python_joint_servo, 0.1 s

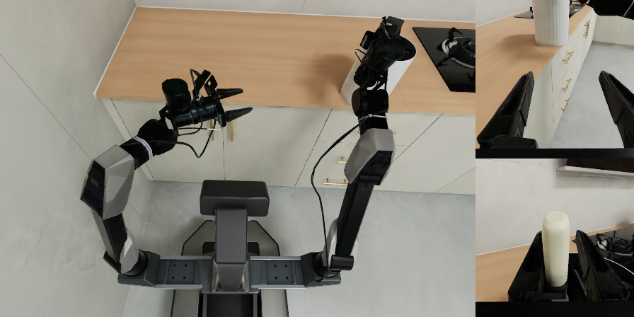R joints -5 122 -132 -10 -26 -11, 532 -442 454, 82 -48 30, -51 -86 0, 33. L joints -35 107 -93 -14 -35 -1, 336 -27 348, 33 -94 0, -94 -33 0, 69. Camera -165 0 836, 54 -2 -84, 0 -100 3
right.servo_j([-0.080, 2.138, -2.312, -0.178, -0.455, -0.190])
right.gripper.move(0.033)
left.servo_j([-0.603, 1.868, -1.622, -0.244, -0.617, -0.025])
left.gripper.move(0.069)

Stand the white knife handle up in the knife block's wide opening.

right.servo_j([-0.080, 2.138, -2.312, -0.178, -0.452, -0.190])
right.gripper.move(0.034)
left.gripper.move(0.070)
